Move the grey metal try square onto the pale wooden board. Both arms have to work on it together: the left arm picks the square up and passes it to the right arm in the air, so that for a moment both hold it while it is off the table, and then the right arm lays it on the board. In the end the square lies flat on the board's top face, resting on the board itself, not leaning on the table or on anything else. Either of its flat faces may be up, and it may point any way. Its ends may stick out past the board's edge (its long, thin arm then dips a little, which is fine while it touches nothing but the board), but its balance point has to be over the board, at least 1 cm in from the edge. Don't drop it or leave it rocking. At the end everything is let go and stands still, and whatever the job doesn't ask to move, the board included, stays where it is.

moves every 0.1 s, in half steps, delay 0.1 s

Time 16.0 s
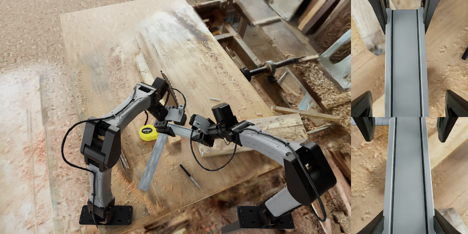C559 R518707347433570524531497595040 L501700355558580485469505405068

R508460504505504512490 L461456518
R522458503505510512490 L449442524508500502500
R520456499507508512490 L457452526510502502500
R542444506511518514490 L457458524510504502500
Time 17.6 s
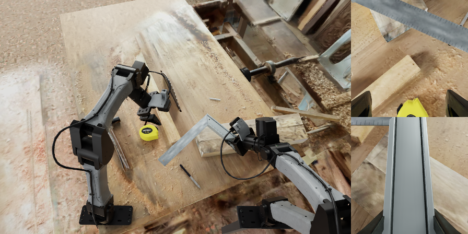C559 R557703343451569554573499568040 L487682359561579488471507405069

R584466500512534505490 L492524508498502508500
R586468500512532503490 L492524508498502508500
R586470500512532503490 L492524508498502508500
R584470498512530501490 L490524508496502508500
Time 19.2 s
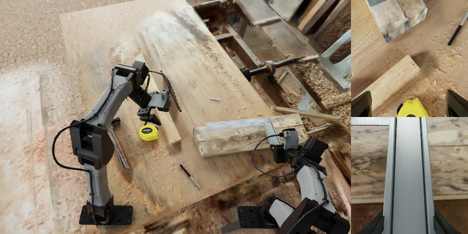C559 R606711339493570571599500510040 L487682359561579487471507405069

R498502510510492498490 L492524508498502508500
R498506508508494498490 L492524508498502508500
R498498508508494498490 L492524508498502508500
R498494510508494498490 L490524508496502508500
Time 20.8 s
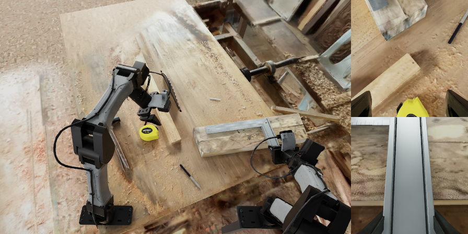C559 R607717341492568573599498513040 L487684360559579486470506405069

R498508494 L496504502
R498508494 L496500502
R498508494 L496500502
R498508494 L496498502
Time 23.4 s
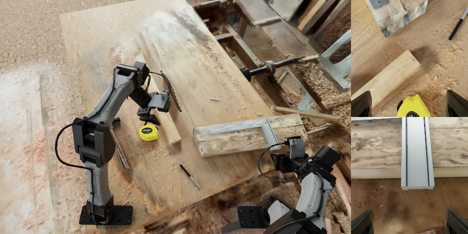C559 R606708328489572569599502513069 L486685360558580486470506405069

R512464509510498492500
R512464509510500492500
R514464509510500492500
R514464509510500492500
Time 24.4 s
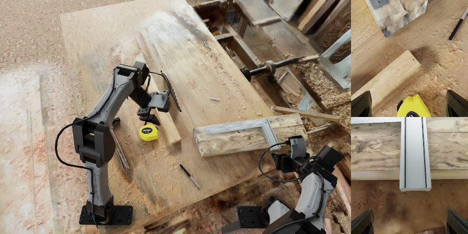C559 R607706328490571570599501514069 L486685360558580486470506405069

R508476508506500494500
R508478508506500494500
R508478508506500494500
R508478508506500494500
R508478508506500494500
R508478508506500494500
R508482506506500496500
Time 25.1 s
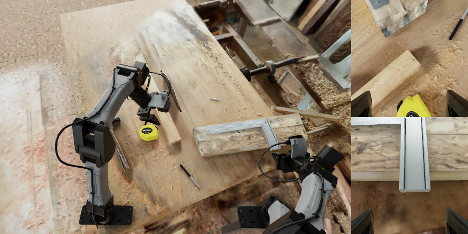C559 R607705328490570570599500514069 L486685360558580486470506405069

R504488504
R502494502
R502494502
R502494502
R502494502
R502496500
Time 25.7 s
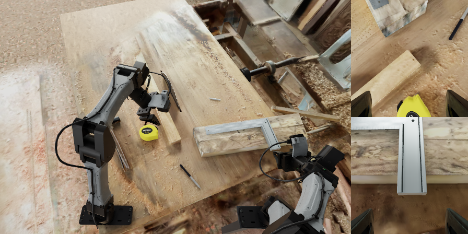C559 R608704329491569571599498514069 L486685360558580486470506405069

hold
hold
hold
hold
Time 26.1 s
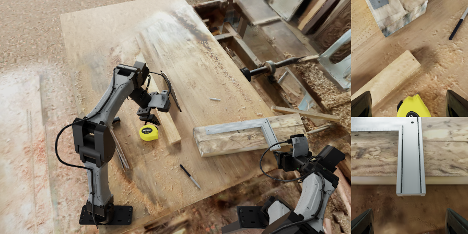C559 R608703329491569572599498514069 L486685360558580486470506405069

hold
hold
hold
hold
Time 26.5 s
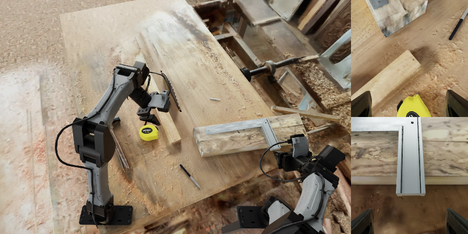C559 R608703329491569572599498514069 L486685360558580486470506405069

done
